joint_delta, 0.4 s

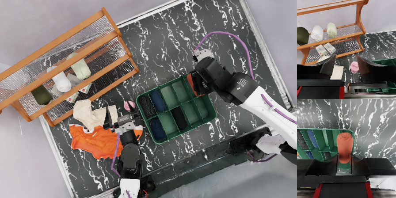R joints 26 103 92 -59 4 23, 347 -138 142, 34 9 -94, 4 -100 -8, 32. L joints -26 76 33 38 -22 5, 393 197 194, 100 -4 -7, -5 -99 -12, 76. Camera 349 85 898, 3 -1 -100, -38 -92 0

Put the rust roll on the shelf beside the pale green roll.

R549500593468508673493 L410410423508534593501
